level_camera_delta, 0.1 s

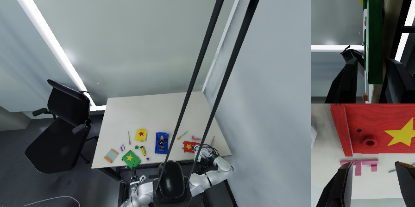R 315 1024 391, 10 87 49, -98 1 18, 41. L -194 1085 245, -22 3 98, 3 100 -2, 28. Camera 1094, -1 76 65, 100 2 0

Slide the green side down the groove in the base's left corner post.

R500500500500500500501 L495500504500499501495
